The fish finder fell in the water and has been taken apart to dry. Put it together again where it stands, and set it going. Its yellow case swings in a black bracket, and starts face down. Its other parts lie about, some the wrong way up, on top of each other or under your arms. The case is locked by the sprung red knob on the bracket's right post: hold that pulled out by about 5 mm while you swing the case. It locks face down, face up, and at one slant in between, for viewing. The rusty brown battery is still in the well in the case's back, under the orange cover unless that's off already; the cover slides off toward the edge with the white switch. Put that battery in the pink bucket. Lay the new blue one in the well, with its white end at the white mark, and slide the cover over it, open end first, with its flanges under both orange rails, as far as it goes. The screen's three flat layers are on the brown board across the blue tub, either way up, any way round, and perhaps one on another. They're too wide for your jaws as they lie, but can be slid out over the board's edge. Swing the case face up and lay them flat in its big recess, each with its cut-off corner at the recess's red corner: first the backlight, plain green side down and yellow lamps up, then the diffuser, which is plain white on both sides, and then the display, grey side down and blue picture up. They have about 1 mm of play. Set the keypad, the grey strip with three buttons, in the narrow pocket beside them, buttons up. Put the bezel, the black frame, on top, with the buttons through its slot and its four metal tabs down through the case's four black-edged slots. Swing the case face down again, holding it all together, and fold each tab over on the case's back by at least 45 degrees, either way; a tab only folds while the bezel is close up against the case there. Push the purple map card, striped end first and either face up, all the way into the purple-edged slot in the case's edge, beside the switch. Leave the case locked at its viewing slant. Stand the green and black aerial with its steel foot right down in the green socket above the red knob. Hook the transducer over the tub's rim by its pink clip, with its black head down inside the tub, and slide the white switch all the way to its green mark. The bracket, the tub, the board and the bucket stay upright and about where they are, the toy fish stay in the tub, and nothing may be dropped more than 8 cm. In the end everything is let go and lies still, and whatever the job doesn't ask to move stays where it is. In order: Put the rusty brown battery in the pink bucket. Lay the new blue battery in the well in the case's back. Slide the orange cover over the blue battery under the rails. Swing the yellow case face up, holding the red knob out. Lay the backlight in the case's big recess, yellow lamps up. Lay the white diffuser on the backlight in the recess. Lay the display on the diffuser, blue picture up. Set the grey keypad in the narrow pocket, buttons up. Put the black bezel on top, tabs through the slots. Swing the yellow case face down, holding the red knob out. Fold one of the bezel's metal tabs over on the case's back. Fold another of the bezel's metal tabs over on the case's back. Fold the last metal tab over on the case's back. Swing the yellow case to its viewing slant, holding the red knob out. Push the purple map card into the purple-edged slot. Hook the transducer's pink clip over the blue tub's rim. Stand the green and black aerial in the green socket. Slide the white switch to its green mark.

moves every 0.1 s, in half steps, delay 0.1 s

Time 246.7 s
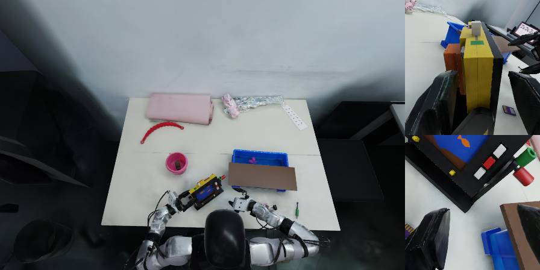C562 R531760301433551553534458584064e594714250 L489756304583501556551457426049e443734237

R504534450475530515500
R504538448475530515500
R502540446475532515500e496520464
R502546446473532515500e494526464
